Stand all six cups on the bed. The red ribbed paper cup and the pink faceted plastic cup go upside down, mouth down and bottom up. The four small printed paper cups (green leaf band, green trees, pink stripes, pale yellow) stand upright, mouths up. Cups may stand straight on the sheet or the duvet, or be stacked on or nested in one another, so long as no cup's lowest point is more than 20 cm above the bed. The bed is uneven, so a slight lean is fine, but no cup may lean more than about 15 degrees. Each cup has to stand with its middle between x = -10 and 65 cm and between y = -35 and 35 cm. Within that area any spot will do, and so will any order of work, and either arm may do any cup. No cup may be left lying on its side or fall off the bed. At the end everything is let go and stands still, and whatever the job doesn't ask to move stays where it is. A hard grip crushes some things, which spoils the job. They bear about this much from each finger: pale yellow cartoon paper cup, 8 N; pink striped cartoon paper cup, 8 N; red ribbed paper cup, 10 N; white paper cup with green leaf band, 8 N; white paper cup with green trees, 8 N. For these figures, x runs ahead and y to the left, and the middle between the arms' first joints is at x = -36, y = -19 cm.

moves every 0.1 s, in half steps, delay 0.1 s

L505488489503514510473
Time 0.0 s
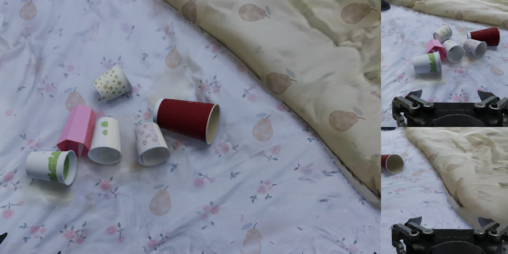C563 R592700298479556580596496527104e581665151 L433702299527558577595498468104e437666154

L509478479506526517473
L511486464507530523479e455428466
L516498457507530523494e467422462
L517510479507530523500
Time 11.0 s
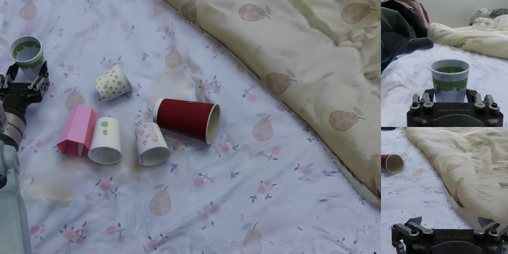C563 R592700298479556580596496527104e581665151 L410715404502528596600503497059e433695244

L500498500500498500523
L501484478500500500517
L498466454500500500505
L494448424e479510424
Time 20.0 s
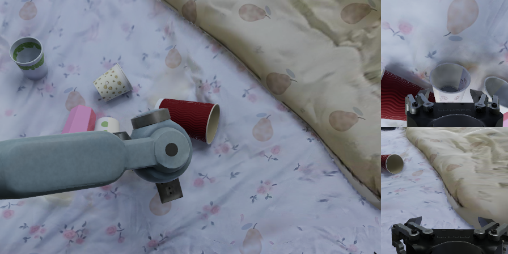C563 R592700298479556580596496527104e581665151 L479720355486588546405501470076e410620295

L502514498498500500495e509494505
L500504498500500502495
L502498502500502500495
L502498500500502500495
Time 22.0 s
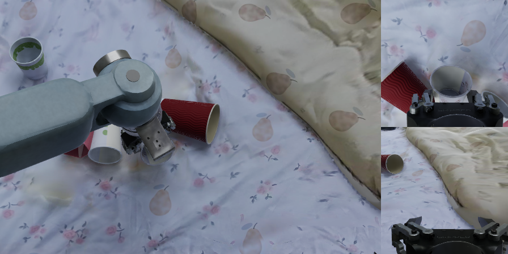C563 R592700298479556580596496527104e581665151 L482713350505598518415513449061e404618291

L509494491478480475500
L510502483476480475500
L509504481475480477500
L510502483475480477500
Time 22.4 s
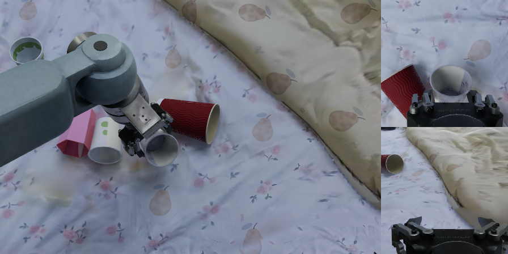C563 R592700298479556580596496527104e581665151 L485711347521598503426518436061e401620288

L510502483474480475500
L510504483474480475500
L510504483475480477500
L509504481475480477500e493516491
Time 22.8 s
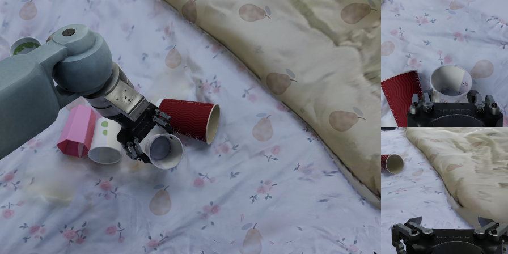C563 R592700298479556580596496527104e581665151 L488710344538592490438517423061e399624286

L510504483475480477500
L508506483475480477500
L509506481472480476500
L507512481472480476500
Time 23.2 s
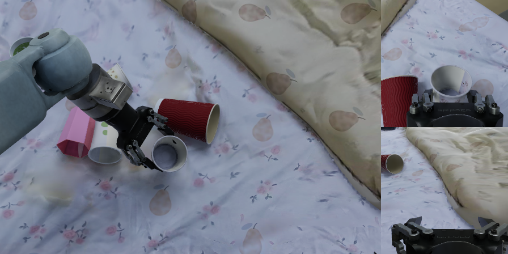C563 R592700298479556580596496527104e581665151 L491709340556581481452512413061e397628284

L506520483475480477500
L502526488475480477500
L503528492475480477500
L497530494482488484500
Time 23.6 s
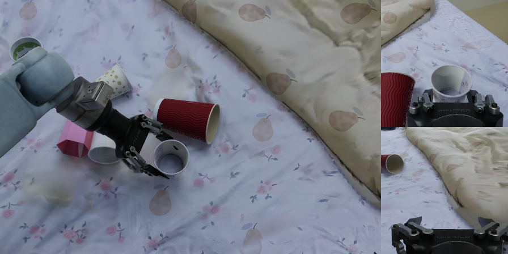C563 R592700298479556580596496527104e581665151 L493711337571566476466503406061e396634281

L497528496491494493500
L502518500495496497500
L502516498495498497500
L501518496495498497500
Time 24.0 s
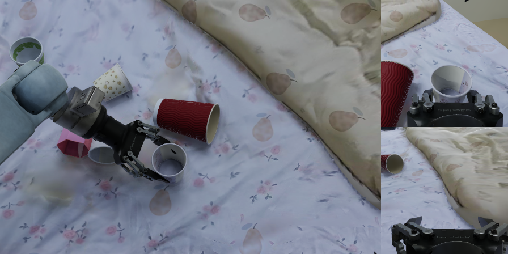C563 R592700298479556580596496527104e581665151 L493715337576560475470499405061e397638280

L501518496e503500504
L501518496495496497500e503498504
L498512498
L496504503
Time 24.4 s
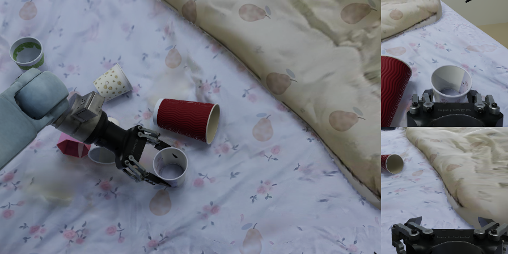C563 R592700298479556580596496527104e581665151 L493718336578558475472497404061e398639281

hold
hold
hold
L500498502500500500522
L500498502500500500522
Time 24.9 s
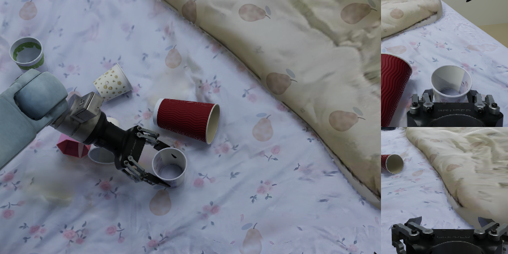C563 R592700298479556580596496527104e581665151 L493718336578558475472497404063e398639281

L483478506500500500517
L465458511500500500505
L442432522
L433416527
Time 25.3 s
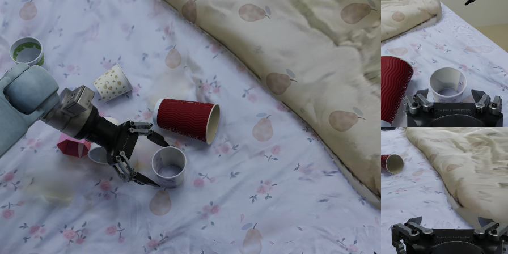C563 R592700298479556580596496527104e581665151 L488713337578558474471496404083e396636280

L455444522
L484480512
hold
hold
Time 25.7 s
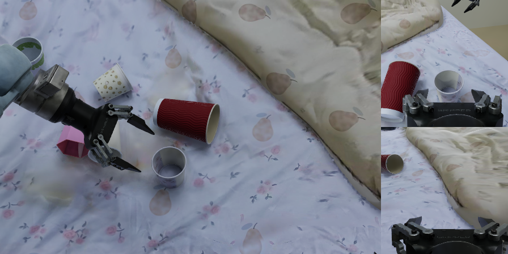C563 R592700298479556580596496527104e581665151 L481704340578558476472497404083e394632279

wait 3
L497484525500492512508
L495468553498482527508
L494456574500480528506
L494466575502482526500
L492484556501486520500
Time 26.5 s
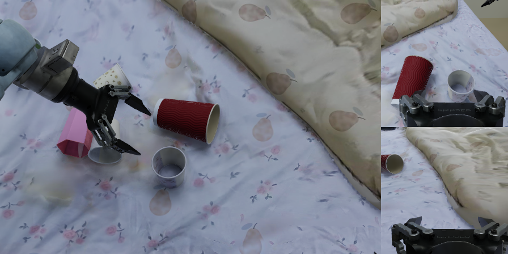C563 R592700298479556580596496527104e581665151 L480699350570569482484491402090e395626282

L490484558501486520495
L483486569499482524495
L490482560501486520495
L486486560501484520495
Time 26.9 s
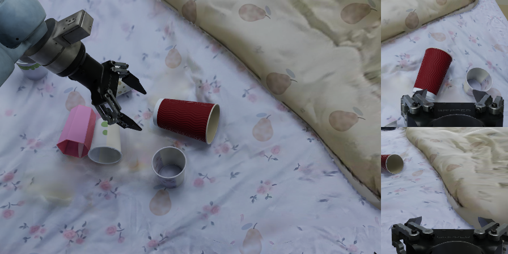C563 R592700298479556580596496527104e581665151 L479697361560579488496488401086e401621288

L479490569499480524495
L486486558501486520495
L482486559501486520495
L473492568499480524500
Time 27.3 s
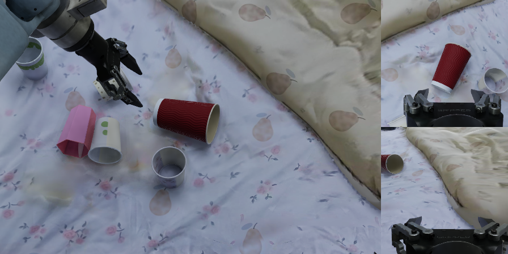C563 R592700298479556580596496527104e581665151 L476695372549587493509487401080e409617294

L482490557501484520500e553464531
L476492558499484520500e561464532
L461496568498480527500
L472494558501484520500
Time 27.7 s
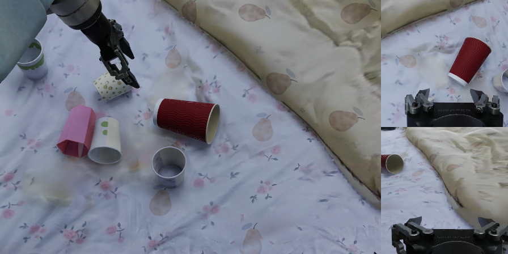C563 R592700298479556580596496527104e581665151 L473695383535593496522488403078e420611300

L463500554501484520500
L447512556500480526500
L462510546501484520500
L461528511498484518500
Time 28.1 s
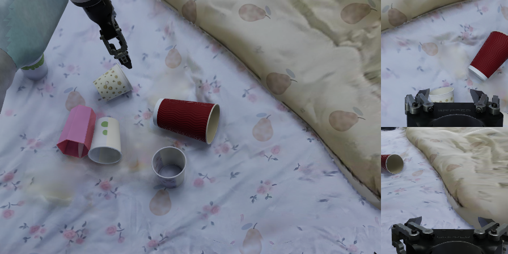C563 R592700298479556580596496527104e581665151 L467695393521598499533492406078e434611306

L456540492497484521500
L468542484497488519500
L480532487498492512500e496492499
L484528488499494510500e498490498
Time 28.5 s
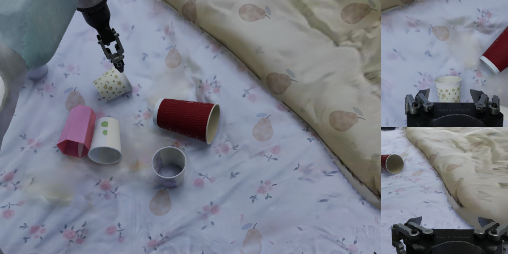C563 R592700298479556580596496527104e581665151 L461701393509600499544495410078e437611306

L481520493500494512500
L491514495499496508500
L495512497501496506500
L495514495501496506500
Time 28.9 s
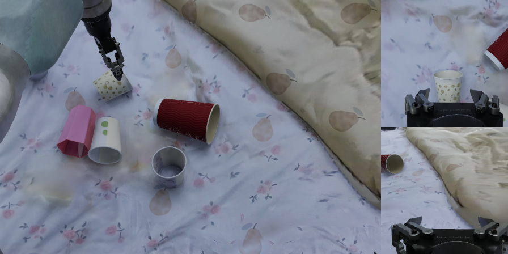C563 R592700298479556580596496527104e581665151 L459705391503600499548498412078e437611306

L495514493499498504500
L490508499499498508500
L494506501501496506500
L488504502501498506500
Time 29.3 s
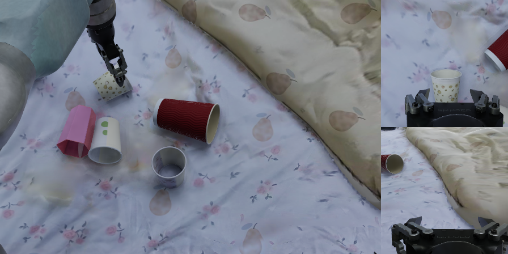C563 R592700298479556580596496527104e581665151 L459708390501600498550498413078e439609307

L484498502
L495496505
L499496504
L496498503
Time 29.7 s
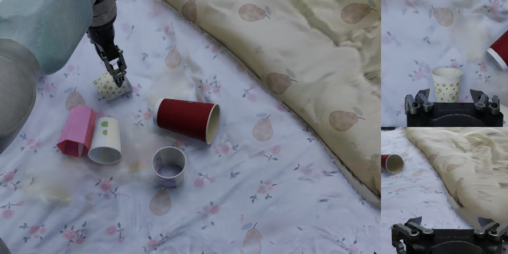C563 R592700298479556580596496527104e581665151 L458709390499600498550499414078e441608307

L496498503
L498498502
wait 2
L496512503502498502500
L495526505502496502500
L496536499
L499544496498496502500
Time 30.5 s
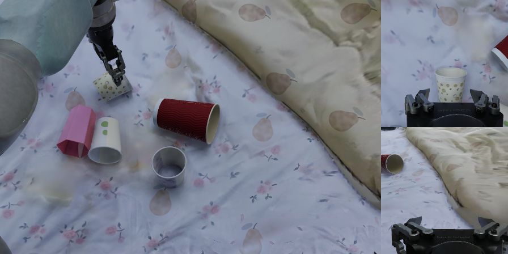C563 R592700298479556580596496527104e581665151 L457710391498600500551501414078e441608307

L501534494
L501528494
L499526496
L501530494
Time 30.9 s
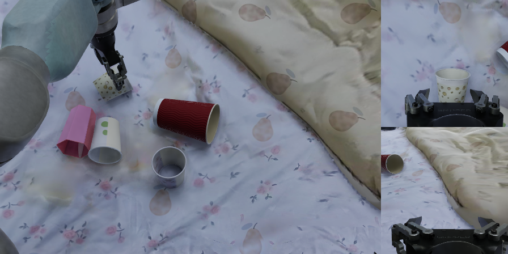C563 R592700298479556580596496527104e581665151 L456715391496600500553501415078e443612308

L505526493
L503524494
L505520493
L505520493498500498495
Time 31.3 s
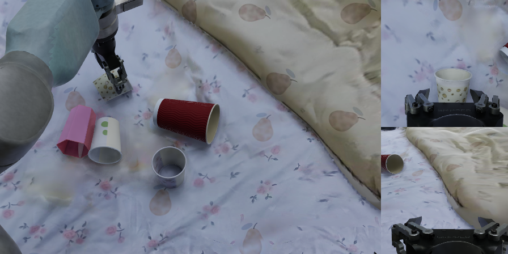C563 R592700298479556580596496527104e581665151 L456719391496600499553501415078e444614308

L505520495498500498495
L505522493498500498495e512504502
L503516494500500500495e508500501
L494508497501502504495
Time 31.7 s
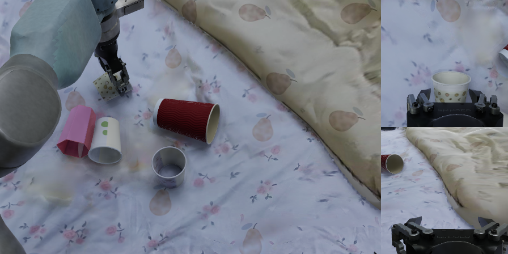C563 R592700298479556580596496527104e581665151 L457722391498600499553500415072e445615308

L500500498500500500495
L502500500500500498495
L502500500500500498495
L504500499500500500495
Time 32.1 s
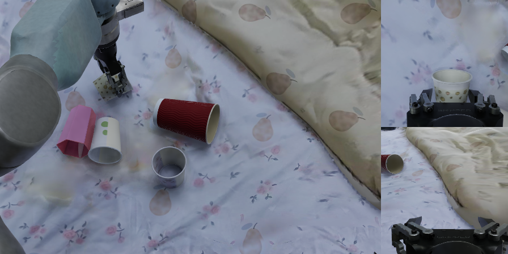C563 R592700298479556580596496527104e581665151 L456722391497600499552501415066e445615308

L502500498500500500495
L502500498498500500495
L502500500498500500495
L498502502500500500495
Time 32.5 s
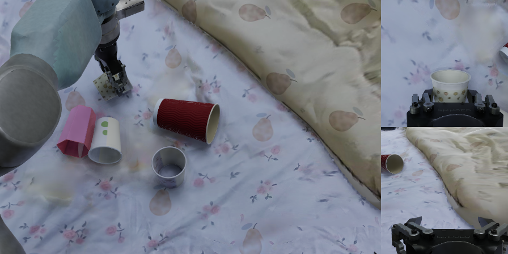C563 R592700298479556580596496527104e581665151 L457721391497600499552501415061e445615308

L497510494
L499506494
L504504497500500500508
L502500500
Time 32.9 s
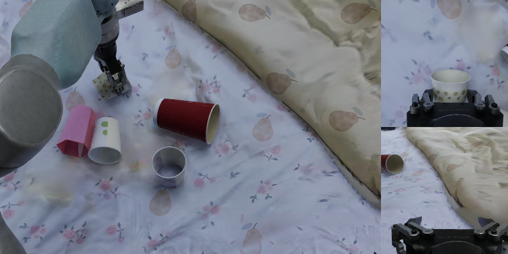C563 R592700298479556580596496527104e581665151 L456722391497600499552501415061e445615308

hold
hold
L503472490499504496500
L505444479499510492500
L510416466500520484500
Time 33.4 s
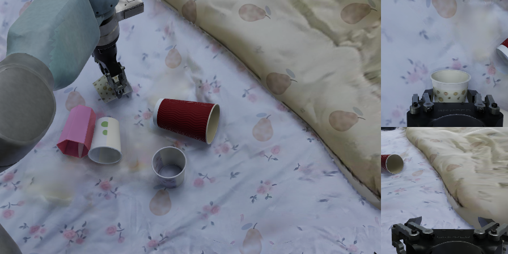C563 R592700298479556580596496527104e581665151 L457720388499600498551499414061e442612307

L517408449497528478500
L521410433494532475500
L524414426494532475500
L525420420494528475500
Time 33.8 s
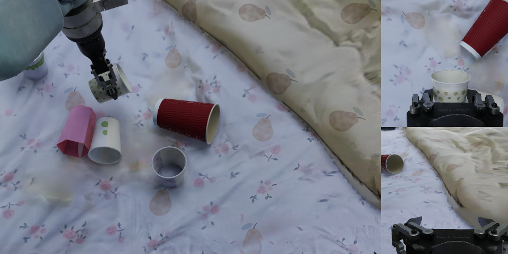C563 R592700298479556580596496527104e581665151 L460704377514599493533489406061e427596301

L529422417494528473500
L532426413494526471500
L534430411494524471500
L534444421496520474500
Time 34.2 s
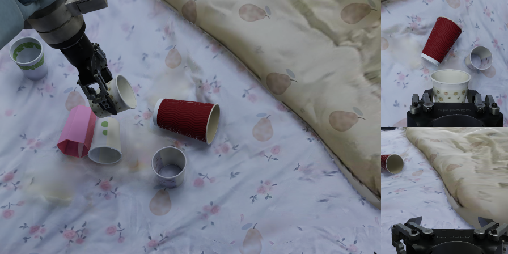C563 R592700298479556580596496527104e581665151 L465689360531594484511479403061e414588292

L533458433497514478500
L532464437495512480500
L519476461498508488500
L521478463500508486500
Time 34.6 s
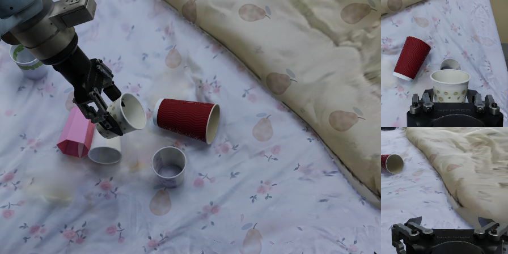C563 R592700298479556580596496527104e581665151 L471682346543587477498475403061e405586285

L530476452499508480500
L534474441497508478500
L525482462498506488500
L527486462500506486500
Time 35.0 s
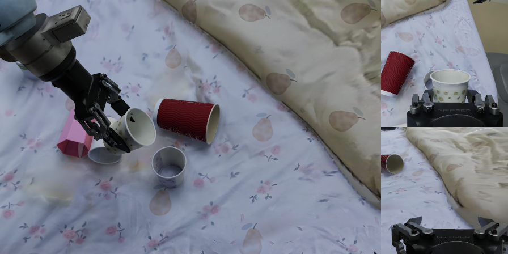C563 R592700298479556580596496527104e581665151 L476679336552581473490474404061e399587281

L536486451499506480500
L540490438499506478500
L529496458498504486500
L530504457498504484500
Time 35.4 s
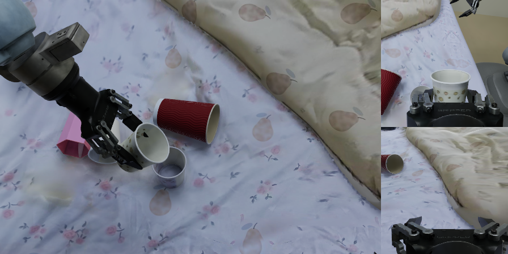C563 R592700298479556580596496527104e581665151 L483676327561574470484475405061e394590277

L540506452499504480500
L546512437497504476500
L532508457498502484500
L531516463500502484500
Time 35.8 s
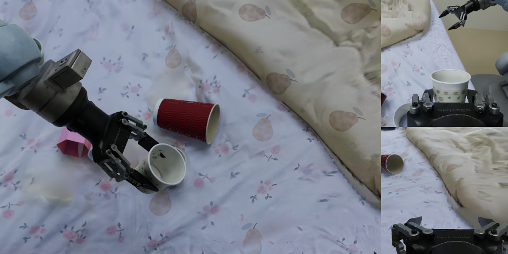C563 R592700298479556580596496527104e581665151 L490677318569565468478477405061e390594274

L543522462501500480500
L551532447499500476500
L533520463498502484500
L533528473500502484500
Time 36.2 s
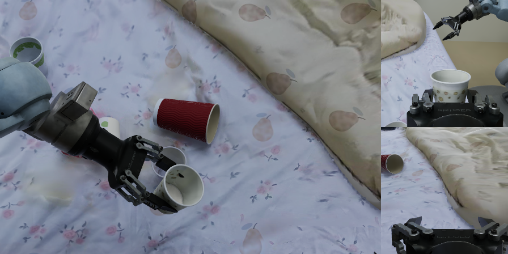C563 R592700298479556580596496527104e581665151 L498681310577555468474481405061e388600273

L542538480503500477500e499554508
L548554467501498476500e502568512
L529536478498498486500
L526538486500500486500
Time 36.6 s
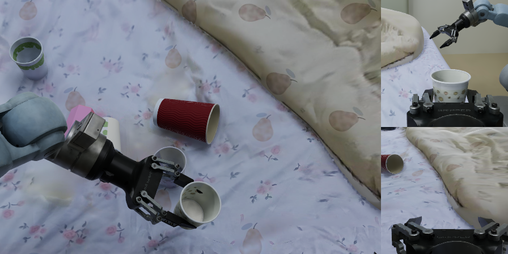C563 R592700298479556580596496527104e581665151 L506688306585543469472486405061e388609275

L536548495505500477500
L537568489503498475500
L531570494503498477500
L524564501503498479500e520582511
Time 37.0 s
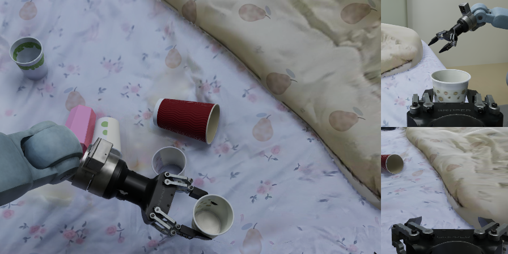C563 R592700298479556580596496527104e581665151 L513696304591530470470494405061e391619279

L517556504504498483500e516580500
L513546504502496488500
L508528503501498494500
L505524503501498496500
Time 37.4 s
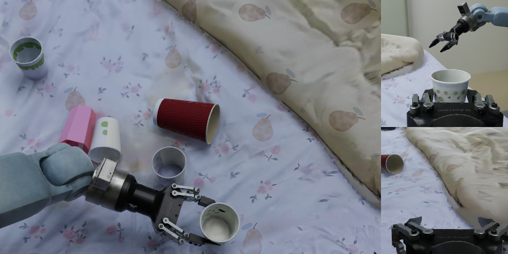C563 R592700298479556580596496527104e581665151 L517706304594520471471499404061e395632280

L505522505e502540488
L504526501500500498500e500544484
L503518504
L501518504502498498500
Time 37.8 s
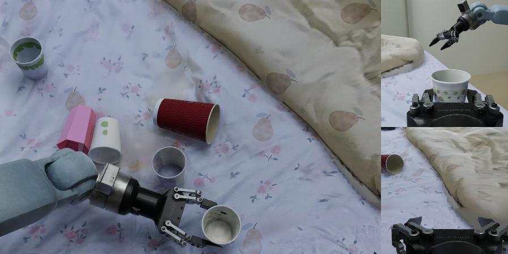C563 R592700298479556580596496527104e581665151 L518709304594518471471500404061e396638279

L502516502
L502516502e500530486
L502514502500500498500e500534484
L501512504
